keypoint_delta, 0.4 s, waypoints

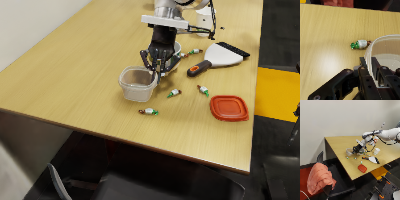R 19 522 716, -18 73 -66, -97 -3 23, 14. Camera 598, 0 64 77, 100 0 0

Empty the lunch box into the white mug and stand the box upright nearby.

R497507498487502507513503501
